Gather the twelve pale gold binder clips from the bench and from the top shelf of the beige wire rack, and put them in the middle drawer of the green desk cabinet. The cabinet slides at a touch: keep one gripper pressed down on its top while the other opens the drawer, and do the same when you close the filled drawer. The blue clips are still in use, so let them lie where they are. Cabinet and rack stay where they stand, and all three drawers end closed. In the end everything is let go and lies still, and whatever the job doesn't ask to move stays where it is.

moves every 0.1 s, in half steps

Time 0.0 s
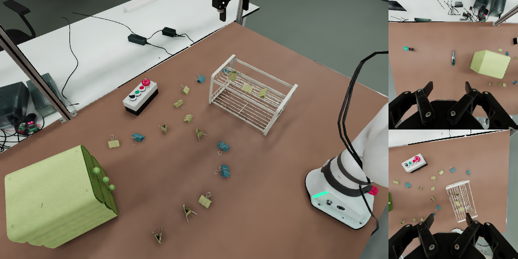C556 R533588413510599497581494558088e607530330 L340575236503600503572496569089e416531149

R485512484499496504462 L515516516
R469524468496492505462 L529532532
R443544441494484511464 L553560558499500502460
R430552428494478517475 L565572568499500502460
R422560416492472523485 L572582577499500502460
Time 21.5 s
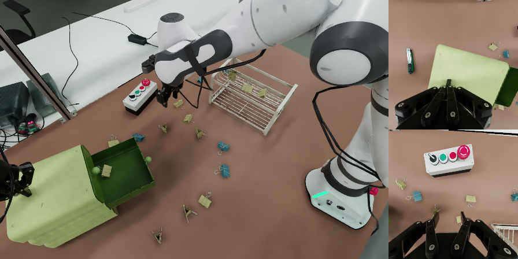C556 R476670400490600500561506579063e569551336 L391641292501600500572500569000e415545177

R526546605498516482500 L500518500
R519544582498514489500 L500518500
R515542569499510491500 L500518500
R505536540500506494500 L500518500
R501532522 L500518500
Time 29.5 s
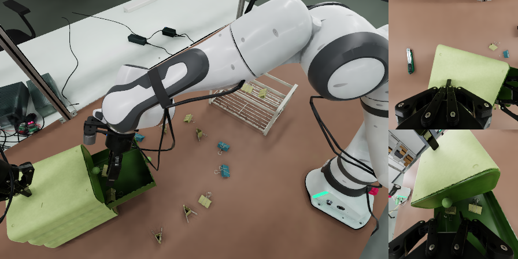C556 R436658311467577446469546583058e564555330 L391641292501600500572500569000e415545177

R566432592508510484508 L500516500
R572444601512514479500 L500516500
R579472610515518476500 L500518500
R580486612516518474500 L500518500
R582510613518522475500 L500518500
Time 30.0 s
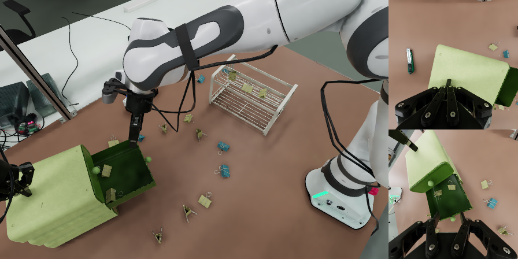C556 R454647339476588459491540591061e576544331 L391641292501600500572500569000e415545177

R580522612518524475500 L500518500
R580536608520524475500 L500518500
R577542609522524476500 L500518500
R576548606521526478500 L500518500
R575548604522526480500 L500518500
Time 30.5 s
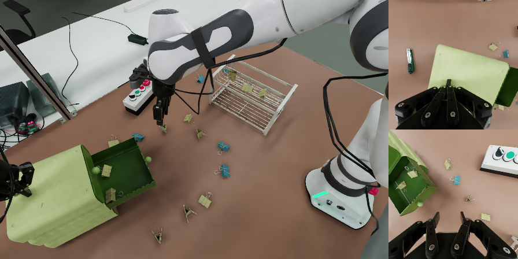C556 R474658368488597480521522595061e579543333 L391641292501600500572500569000e415545177

R575550604521524482500 L500518500
R574554601521522482500 L500518500
R563560591518520485500 L500518500
R553564581517516489500 L500518500
R539562557513512494500 L500518500
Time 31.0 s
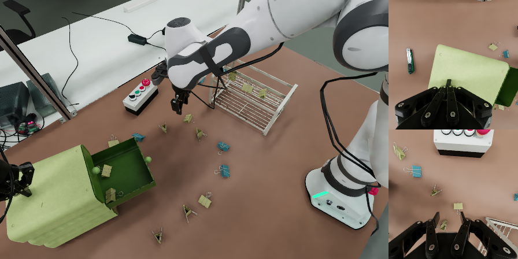C556 R490672392498600497540504592061e577545336 L391641292501600500572500569000e415545177

R532560541508508495500 L500518500
R516548521505504498500 L500518500
R507538511 L500518500
R502518501 L500520500
R503506499 L500520500
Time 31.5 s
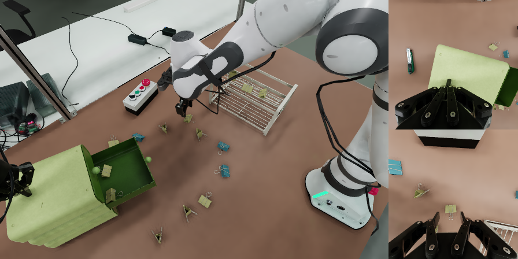C556 R493682396500600500542500591061e573549338 L391641292501600500572500569000e415545177

L500518500
L500518500
L500518500
L500518500
L500518500
L500518500
L500518500
L500518500
R504516499500492500500 L500518500
R505532498500484500500 L500518500
R502542501500488500500 L500518500
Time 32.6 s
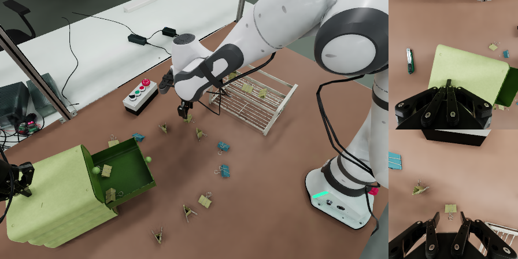C556 R494685395500600500536500593061e573549339 L391641292501600500572500569000e415545177

R497542501 L500516500
R497532503 L500516500
R497528503 L500516500
R497520503 L500518500
R496514501 L500518500
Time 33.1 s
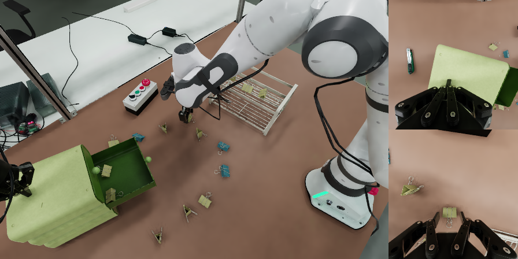C556 R494693396501600500535500594061e570553341 L391641292501600500572500569000e415545177

R496506501500500500460 L500518500
R496504501500500500460 L500518500
R497504501500500500460 L500518500
R497502501500500500460 L500518500
R497502501500500500461 L500518500
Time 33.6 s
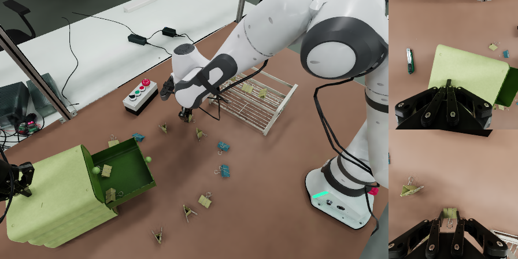C556 R494693396500600500535500594039e569553341 L391641292501600500572500569000e415545177

R497502501500500500461 L500518500
R500502500500502500461 L500518500
L500518500
L500518500
L500518500
L500518500
R498474495499500502490 L500518500
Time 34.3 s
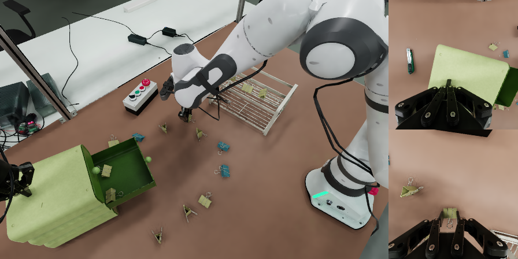C556 R494693396500600500536500593039e570552341 L391641292501600500572500569000e415545177

R495448492 L500520500
R480408463495498509490 L500520500
R468392437491498512490 L500520500
R454396409489496519490 L500518500
R448408402488496521490 L500518500
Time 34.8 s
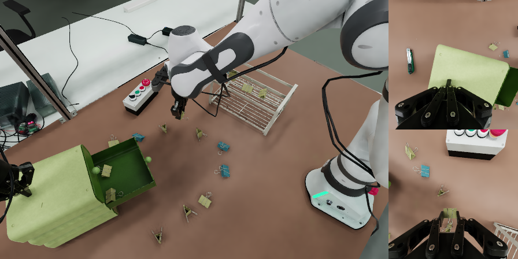C556 R485671381489599494534509594039e579543335 L391641292501600500572500569000e415545177

R444418397487496523490 L500518500
R442420396487496525490 L500518500
R439424393486496527490 L500518500
R439426393486496527490 L500518500
R433436391486496527490 L500516500
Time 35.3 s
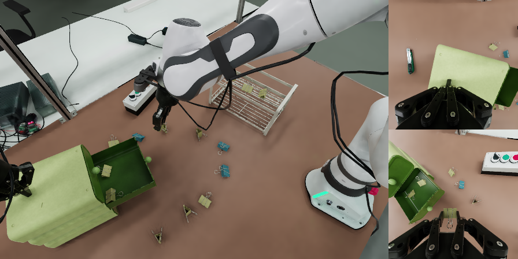C556 R469652353468593481526528592039e587537328 L391641292501600500572500569000e415545177

R428444389488496528490 L500516500
R419472390489498526490 L500516500
R412490391489498526490 L500518500
R402526401489496524490 L500518500
R398546412490498522490 L500518500
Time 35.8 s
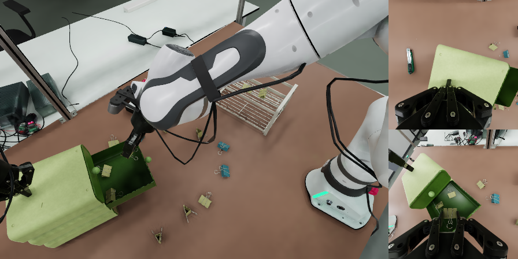C556 R447650325450581471516542589039e580540325 L391641292501600500572500569000e415545177

R409562433492498516490 L500518500
R417564447495498513490 L500518500
R441550468497500508490 L500518500
R454538479 L500518500
R471518485 L500518500
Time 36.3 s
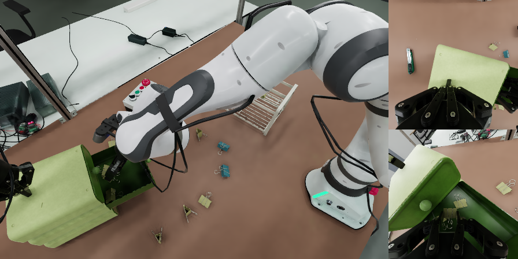C556 R432666314444577469513546588039e564554327 L391641292501600500572500569000e415545177

R476512489 L500518500
R482508496 L500518500
R486506497 L500518500
R492498499 L500518500
R496494499 L500518500
